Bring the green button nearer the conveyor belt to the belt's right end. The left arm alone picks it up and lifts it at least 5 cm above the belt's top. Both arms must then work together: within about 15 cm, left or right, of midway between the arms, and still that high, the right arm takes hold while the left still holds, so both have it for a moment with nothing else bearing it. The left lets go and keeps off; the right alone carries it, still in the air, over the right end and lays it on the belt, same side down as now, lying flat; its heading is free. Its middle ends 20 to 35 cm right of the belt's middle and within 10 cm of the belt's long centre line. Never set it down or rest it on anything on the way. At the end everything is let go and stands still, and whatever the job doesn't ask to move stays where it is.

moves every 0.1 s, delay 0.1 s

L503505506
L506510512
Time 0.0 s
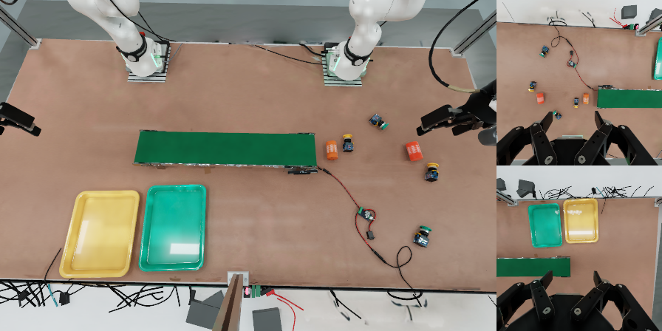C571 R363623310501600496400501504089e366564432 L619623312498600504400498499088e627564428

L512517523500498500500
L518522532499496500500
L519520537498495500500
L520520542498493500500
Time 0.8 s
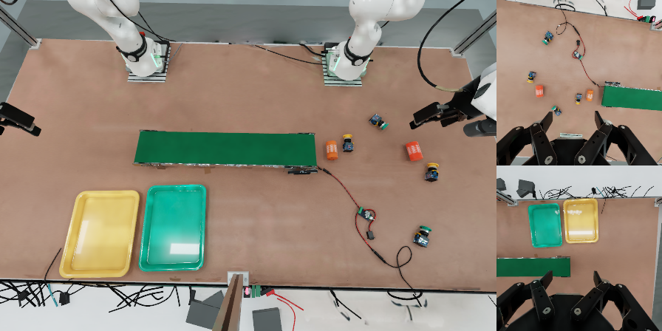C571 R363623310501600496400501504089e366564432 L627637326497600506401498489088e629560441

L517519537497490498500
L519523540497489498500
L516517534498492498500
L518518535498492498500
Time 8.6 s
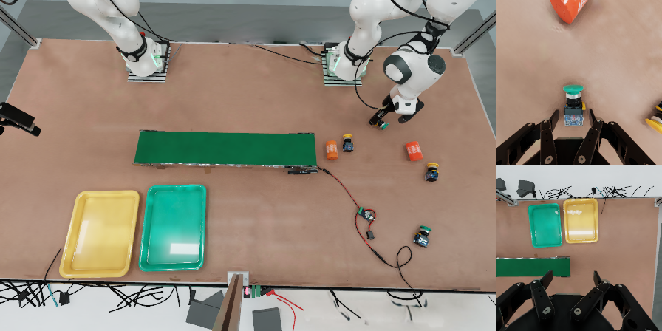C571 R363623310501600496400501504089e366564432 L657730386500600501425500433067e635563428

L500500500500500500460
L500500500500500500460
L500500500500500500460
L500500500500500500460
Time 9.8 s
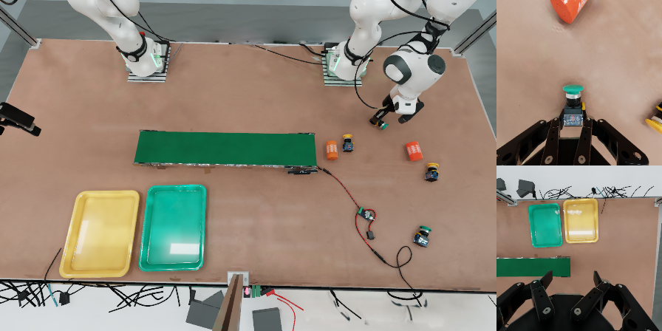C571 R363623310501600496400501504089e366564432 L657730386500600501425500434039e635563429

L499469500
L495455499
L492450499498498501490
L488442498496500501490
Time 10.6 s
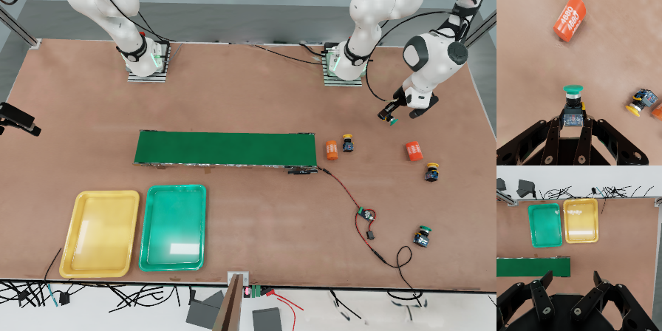C571 R363623310501600496400501504089e366564432 L656711383499600503421501439039e634559456

L480456505497511498490
L479458504498514498490
L472458501498518498490
L467458498497521498490
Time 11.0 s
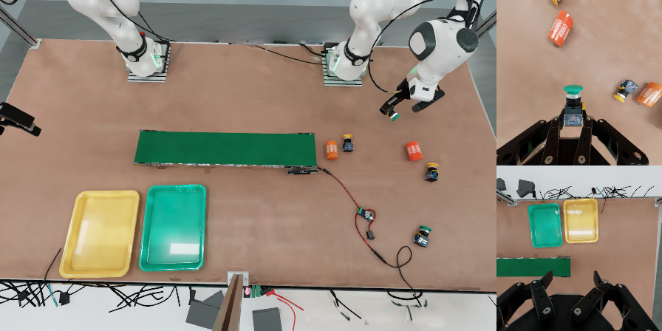C571 R363623310501600496400501504089e366564432 L651701383498600502415500448039e632560470

L471465497498518498490
L467469495498519498490
L464473493498520499490
L468478494499517499490
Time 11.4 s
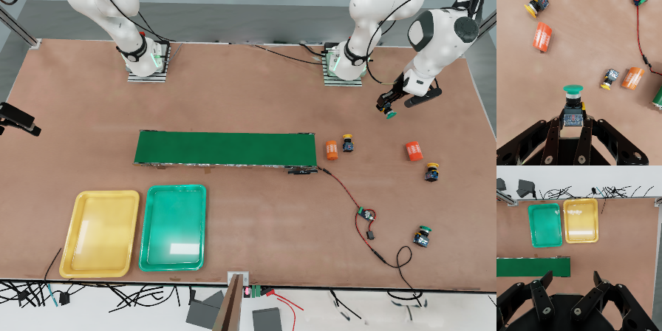C571 R363623310501600496400501504089e366564432 L642693380500600501406500465039e632561479

R506502502 L463481493499518499490
R512505504 L459483492499519500490
R515506505500501500500 L463486493499517500490
R526510508501505498500 L461488493499517500490
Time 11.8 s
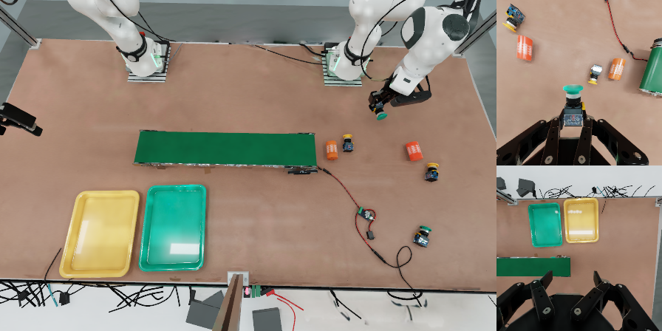C571 R364624311501600496400501503089e366564432 L631690377500600501401500484039e634562479

R536512512502508497500 L460491492500518500490
R537511513503509496500 L464494492500516500490
R542512515504513494500 L462496490501518500490
R544512517505516492500 L459498488501519500490
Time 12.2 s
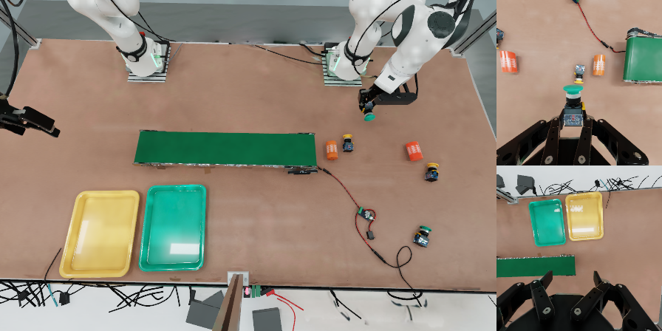C571 R374628313503600500401503510089e367564432 L620688375500600499400500501039e636561477

R537510516505515493500 L464499488501517499490
R539511517506516493500 L461500486501517499490
R541512518507518492500 L459501484501519499490
R537510517506516493500 L464501485500516500490
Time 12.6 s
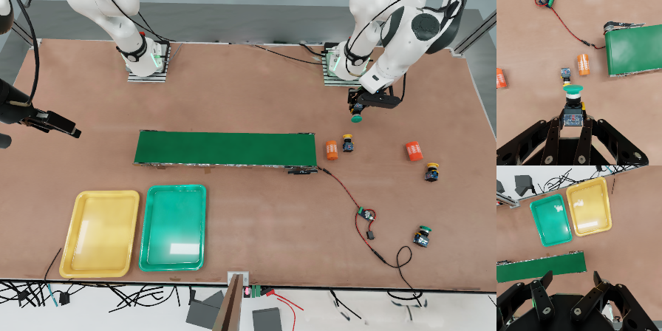C571 R385632316510599504404509525089e368564432 L608688373500600500402500520039e635560472

R539512518507517492500 L461501483500517500490
R542512518507518492500 L458501483500518500490
R537510515506516493500 L463501485500516500490
R539511515506517493500 L460501484500517499490
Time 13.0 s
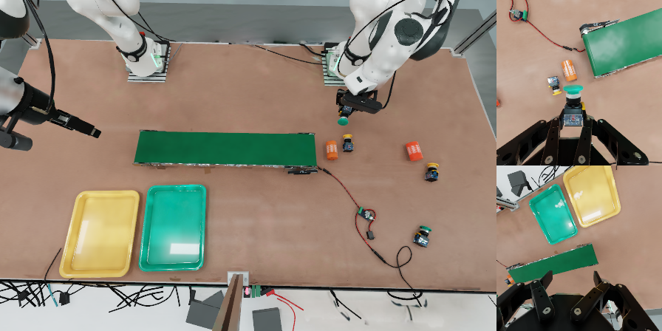C571 R395637320518598509409513540089e369564432 L597688369500600500407500537039e633559464

R542512515506518492500 L458501483500519499490
R537510514505516493500 L463500484500516500490
R539511515506517493500 L459500483500517500490
R542512517506518492500 L457500483500518500490
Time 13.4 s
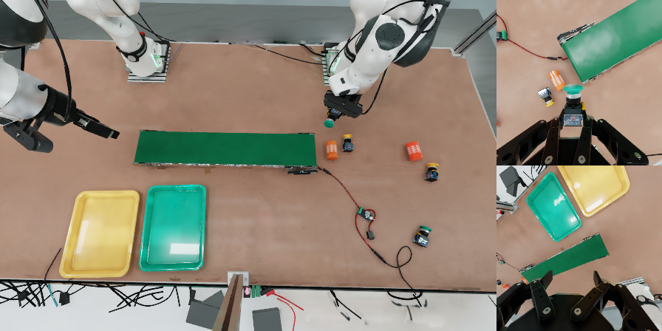C571 R406641323526596512417515554089e370564432 L586689366500600501415500553039e629558457

R537509515505516493500 L463500484499516500490
R538510517506517493494 L459500484499517500490
R540510518506519492494 L457500483499519500490
R535507517505517493494 L463499485500516500490
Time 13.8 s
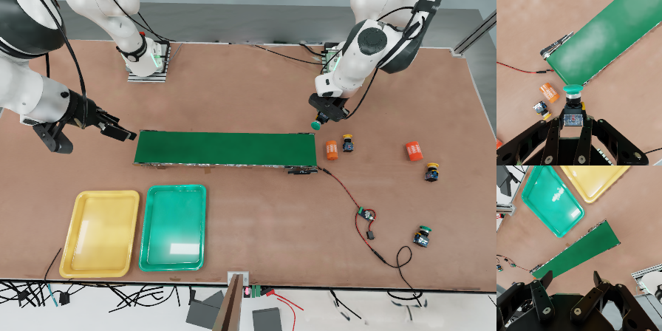C571 R417646326535593514428517567083e371564432 L575689362501600500427500568039e625559450

R537509519506517493500 L459499484500517500490
R539509520506518493500 L457499483500518500490
R534507518505517494500 L463498485500516500490
R536508518506518493500 L460498485500517500490
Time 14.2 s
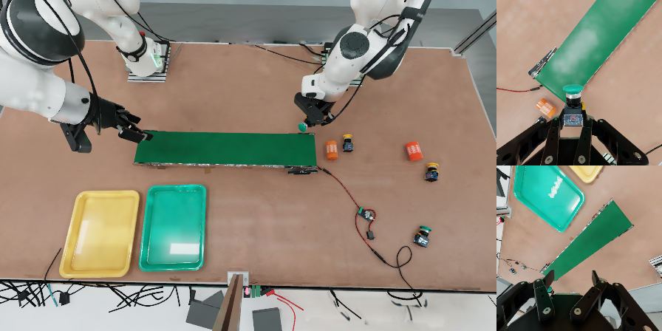C571 R429650329543589514440517578083e372564433 L563690359500600500440500580039e620560443

R538509519506519493500 L458498485500518499490
R532507517506517494500 L464497487500516499490
R534510518506517494494 L461497486500517499490
R537510518506519493494 L459497484500519498490
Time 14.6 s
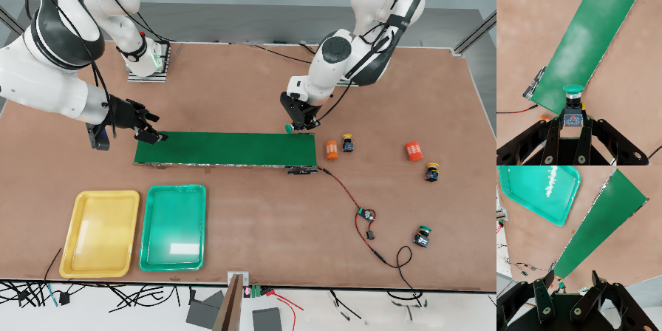C571 R439655332551585513453514587083e373564434 L552690356499600500455500589039e615562437

R532508516505517493494 L465496485500516498490
R533510517506518493500 L462497484500517498490
R534511516507519493500 L461497483500519498490
R530509514506517494500 L467496484499517497490
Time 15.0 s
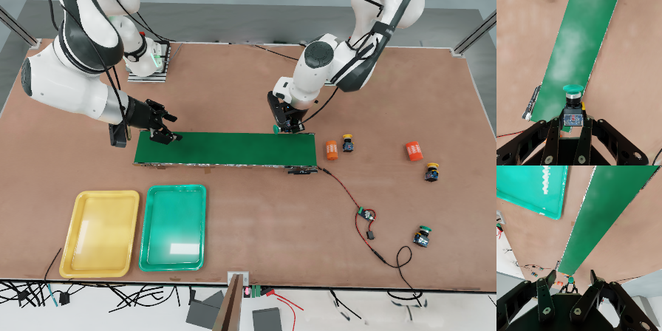C571 R450660335559580510469512594077e374564434 L540691353498600501472499596039e609565431

R531511514506516494495 L464496482499517497490
R532512513507517494495 L461496481498517497490
R531512511507517494500 L463496481498517497490
R533516509506516494500 L460496480498514497490
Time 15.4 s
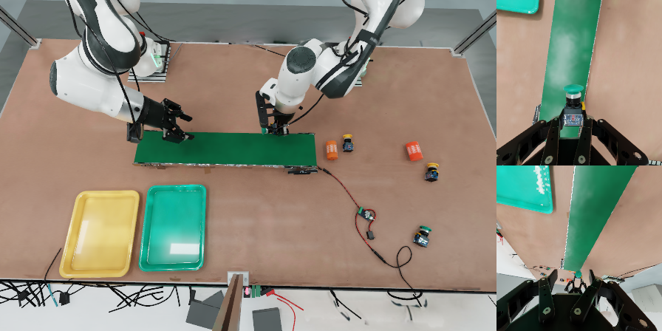C571 R459664338565576505484507598072e376564435 L529691350497600501489498599039e604569426

R535520508506515494500 L458496479498512496490
R536523506506514495500 L458496478498510496490
R528519504505511496500 L467495480497507496490
R526518502504508498500 L471495481497504497490
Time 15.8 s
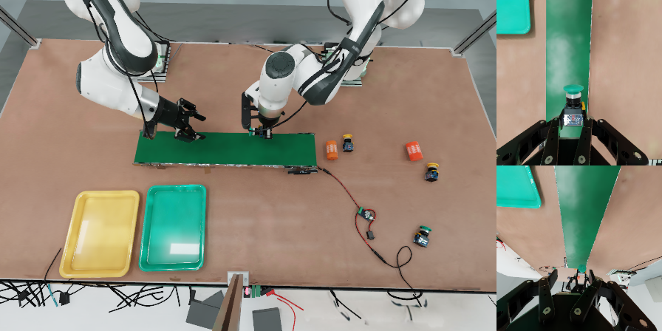C571 R469670340569572500496503600072e378564433 L516691346498600502500498600039e598574420

R523516500503506498500 L476495483497502497490
R522514499502505498500 L479493484497501497490
R522511498502504498500 L481493485497501497490
R520509497501503498500 L484492486497500496490
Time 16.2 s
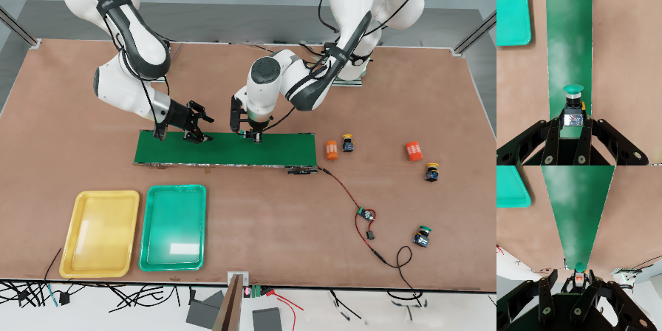C571 R473676342569572500500501600072e380566430 L509692344497600502502498600039e594579416

R518505495501502498500 L488492488497500496490
R517504494 L490492489497499496490
R516503493 L492492489497499497490
R516503493 L492492490496499497490
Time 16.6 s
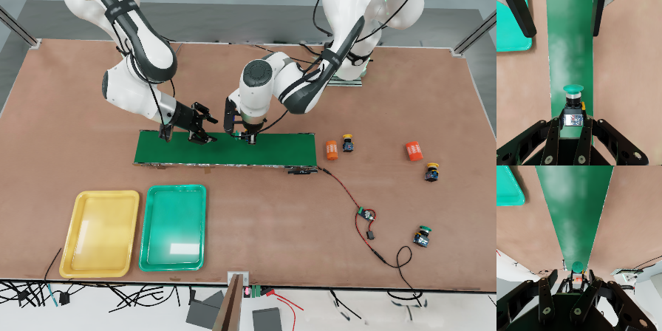C571 R476678342569572500500500600072e381567428 L505692342497600503503497600039e591581415

R516504494 L492492490496499497490
R516503495 L493492491496499496490
R513501495 L496492492497498496490
R511499495 L498492492497498496490
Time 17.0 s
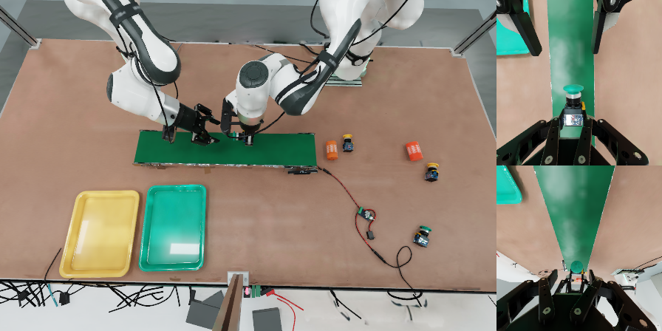C571 R478680342569572500500500600072e382568426 L503692342497600503504497600039e590583414

R509498494 L500492492496498496490
R509497494 L501491492496498497490
R509497494 L501491493496498497490
R508498496 L501492495497497497490
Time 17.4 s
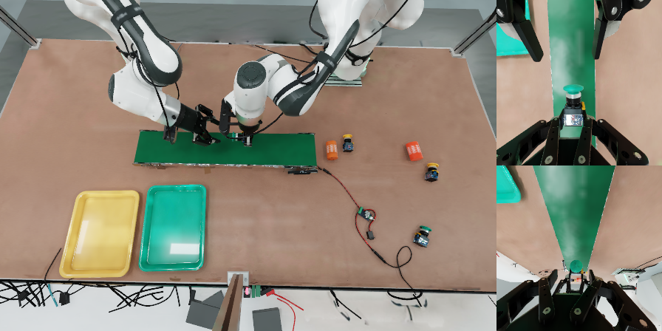C571 R479680341570571500501500600072e383568426 L503692340499600501504499600039e589583413

R505499497 L501494497498498498490
R503500499 L500497499
R500500499
hold
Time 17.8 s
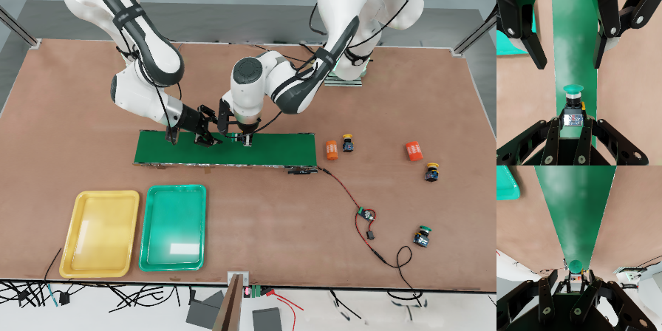C571 R480680341571571499502500600072e383569425 L503690340500600500502500600039e589583414

hold
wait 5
R505505501
R512510502
R518515502
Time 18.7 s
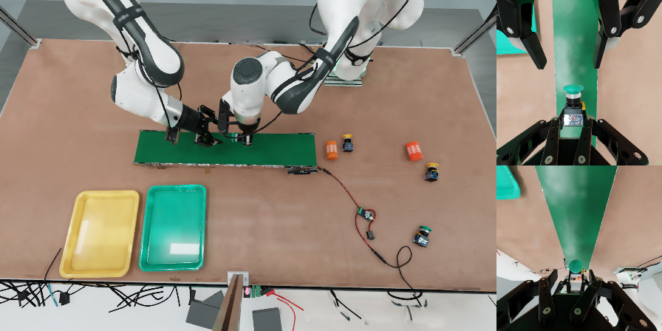C571 R481680341571571499502500600072e384569424 L503690340500600500502500600039e589583414

R521518502
R521518501
R519516499
R515512498
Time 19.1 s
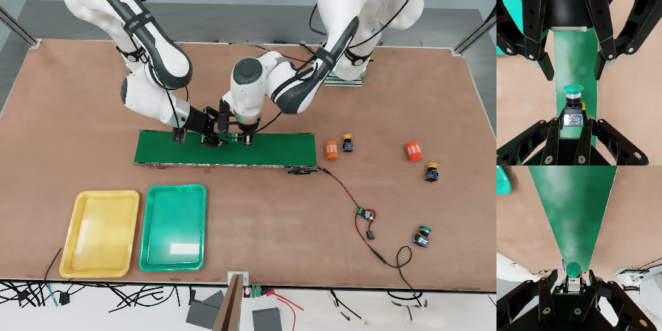C571 R486685342570571499501500600072e385571422 L503690340500600500502500600039e589583414

R512509498
R511507498
R510507498
R511507499
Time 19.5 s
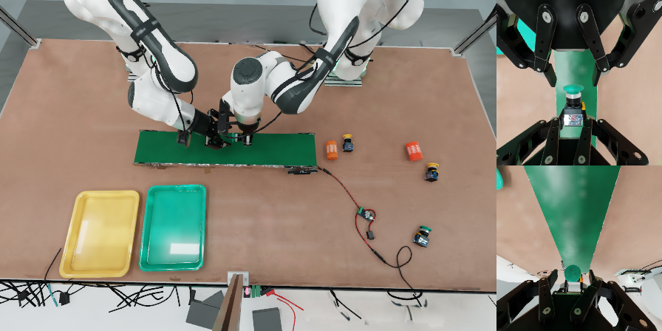C571 R488687341570571499501500600072e387573419 L503690340500600500502500600039e589583414

R511507499
R509506499
R507504499
R505502499
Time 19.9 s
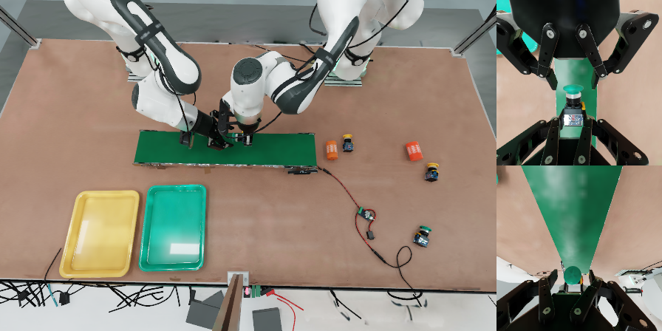C571 R490689341570571499501500600072e388574418 L503690340501600500502500600039e589583414

R504501499
R504500500
R503500500
R502501500
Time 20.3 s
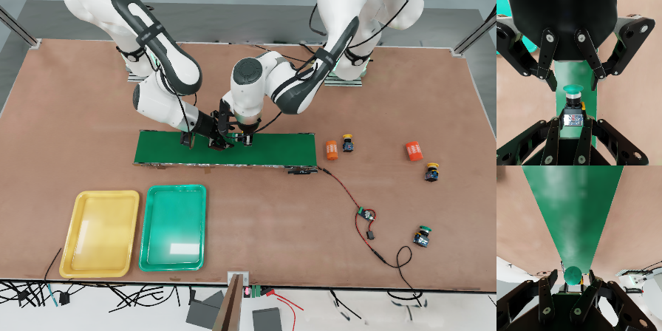C571 R491689341571571499501500600072e388574417 L503690340501600500502500600039e589583414

hold
hold
hold
hold
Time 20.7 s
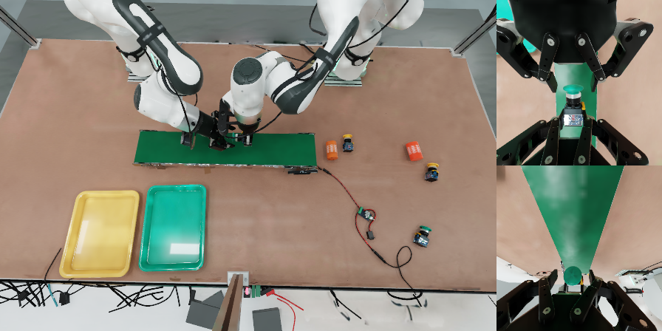C571 R491689341571571499501500600072e388575417 L503690340500600500502500600039e589583414

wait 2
R500499500500500500460
R500499500500500500460
R500499500500500500460
R500500500500500500460
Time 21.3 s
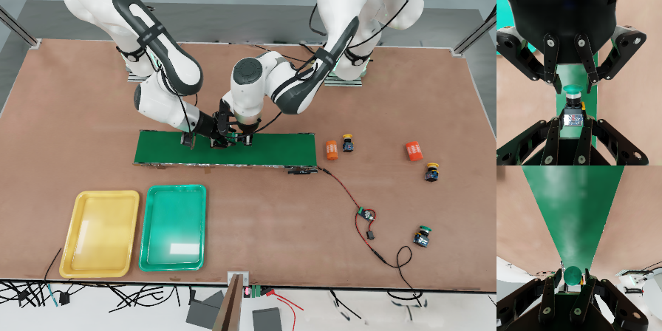C571 R491689341571571499502500600040e388575417 L503691340500600500502500600039e589583414

R500500501500500500461
R500500501500500500461
R500500501500500500461
hold
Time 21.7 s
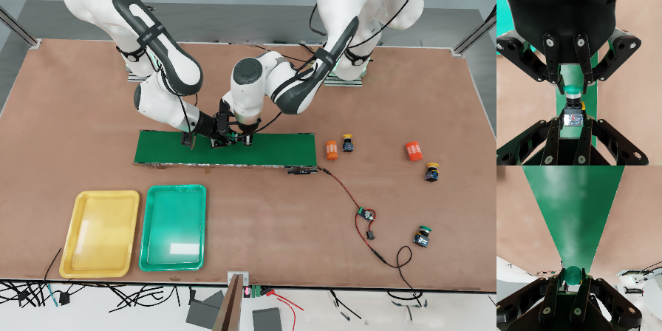C571 R491689341571571499502500600040e388575417 L503691340500600500502500600039e589583414

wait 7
L501499500500500500530
L501499500500500500530
L500499500500500500530
L500500500500500500525
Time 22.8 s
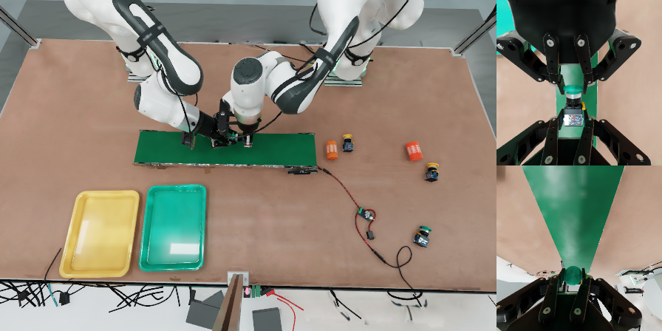C571 R491689341571571499501500600040e388575417 L503690340500600499502501600058e589583414

L500500501500500500511
R498500500
R498500500
R498500500
R498500500
R498500500
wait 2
R490500500 L507495500
R482500500 L515491499
R469499500 L527483499
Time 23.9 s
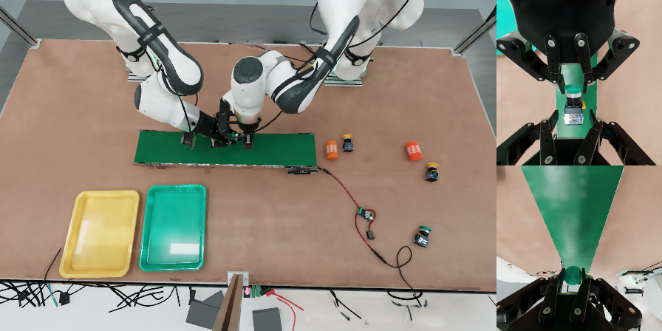C571 R491690341570571499502500600040e388575417 L504690340501600499502501600069e590583414

R459497502 L536476499
R459493504 L537475500
R455489507 L537475502
R452487509 L536477504
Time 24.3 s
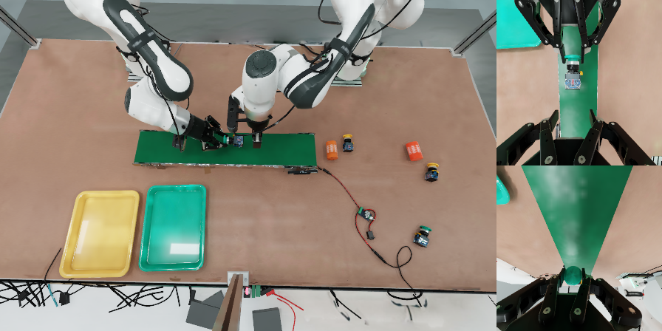C571 R481692339570571498503501600040e385574417 L512684338501600498502502600069e595578417

R449487510 L535478505
R462488511 L525485505
R461488511 L519488505
R460489511 L515491505
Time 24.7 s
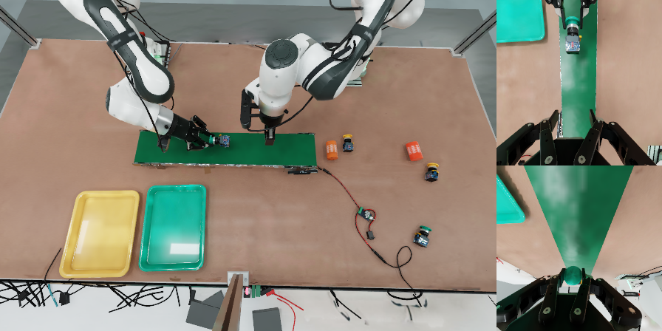C571 R467692339570571498503501600040e381570421 L522677338501600498502502600069e601572422

R455490511 L514492504
R464490510 L510494503
R461489509 L507496502
R460489510 L503497502
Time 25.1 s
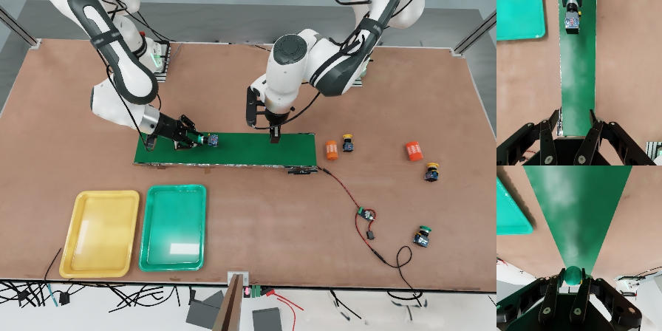C571 R456692339570571498503501600040e377568424 L525676339501600498502502600069e603570423

R454490510 L501499503
R463490510 L501499502
R461491511 L501499502
R459492512
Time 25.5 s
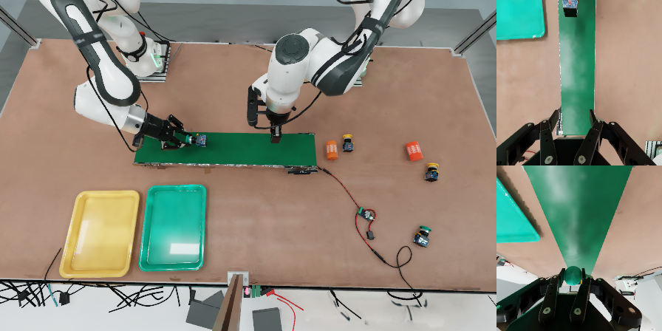C571 R445691339571570496504501600040e374567427 L526676339500600499502501600069e603570424

R453493513501497501490
R462493513501497501490 L498498501
R460495513501497501490 L498498500
R458498513501496502490 L498499499
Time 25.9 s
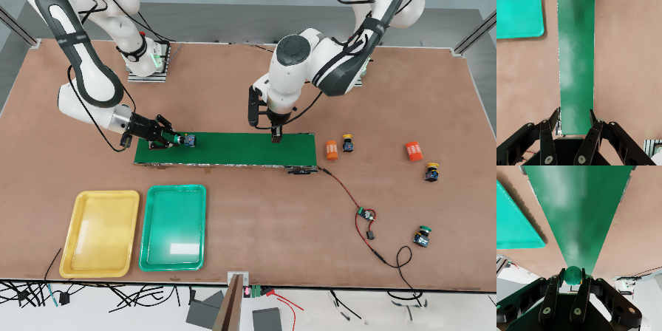C571 R434691339572570496505501600040e372566428 L526675340500600499502501600069e603570424

R453500513501496502490
R463498513501497501490
R462502512501497501490
R462506513501496501490
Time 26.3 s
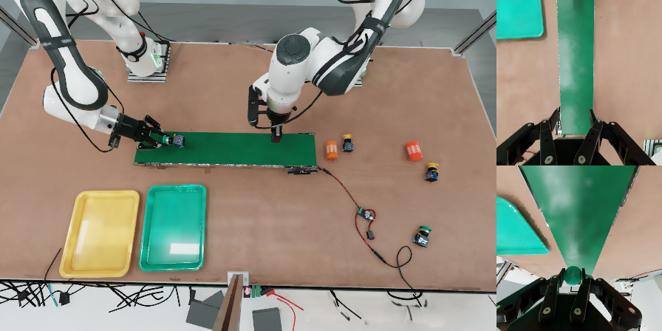C571 R424693339571570496505501600040e369565428 L526675340500600499502501600069e603570424

R457511514501496502490
R458519513501496501490
R463525511502497501490
R471528510502496501490
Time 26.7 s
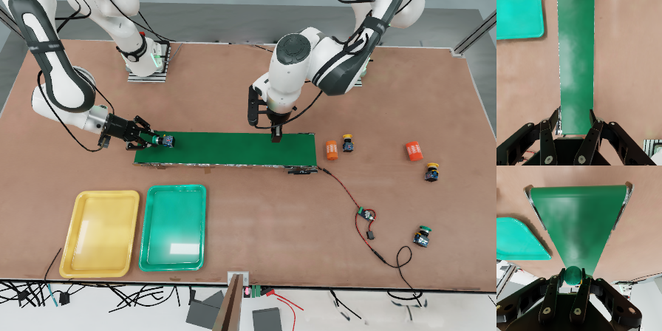C571 R411697341571570494505503600040e367566427 L526675339500600499502501600069e603570424

R480525508503496500490
R487524507503496500490
R491521505503496500490
R493518503502496500490
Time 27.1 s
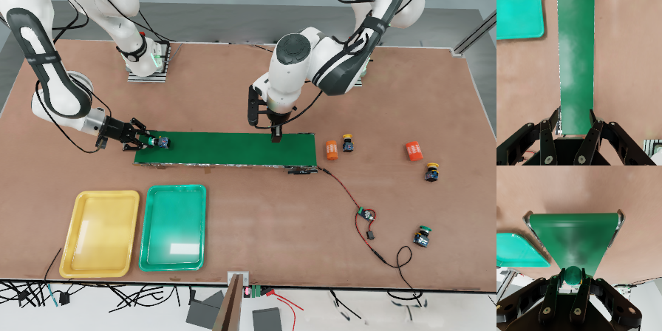C571 R406704343571570496505502600040e365568424 L526675339500600499502501600069e603570424

R494515500501497500490
R495514498501497500490
R496513497
R497512496
